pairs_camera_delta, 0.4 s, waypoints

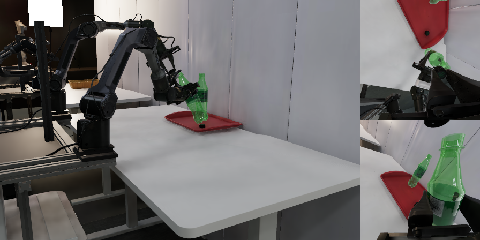R 42 -116 1475, 46 -7 89, 78 -45 -44, 59. L -42 -223 1494, 47 88 -11, 88 -47 -5, 27. Camera 379, 0 -98 -22

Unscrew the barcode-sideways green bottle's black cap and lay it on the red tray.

R: position x=+65 y=-40 z=+57 rotation rx=+10.4 ry=+1.6 rz=+13.3 grip=-40 | L: position x=+18 y=+43 z=+98 rotation rx=+36.3 ry=+22.7 rz=-3.5 grip=-27
